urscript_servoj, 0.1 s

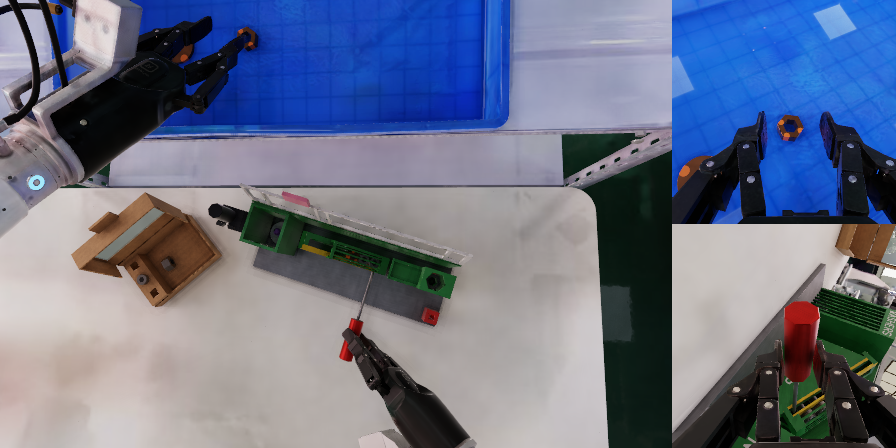R joints 38 -64 -90 66 -105 30 -49, 358 57 71, 60 65 -46, 13 48 87, 22. L joints -97 53 60 -45 82 44 -54, 736 205 378, 74 -41 -53, -47 -88 2, 41. Camera 470 4 870, 10 11 -99, 5 -99 -11
servoj([0.6617, -1.1206, -1.5698, 1.1467, -1.8309, 0.5233, -0.8493]) # right
rq_move(197) # right
servoj([-1.6910, 0.9188, 1.0465, -0.7802, 1.4307, 0.7593, -0.9366]) # left
rq_move(144) # left

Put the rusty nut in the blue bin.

servoj([0.6644, -1.1219, -1.5728, 1.1460, -1.8354, 0.5239, -0.8477]) # right
rq_move(255) # right
servoj([-1.7332, 0.8118, 1.0870, -0.9552, 1.4799, 0.7931, -1.0908]) # left
rq_move(141) # left
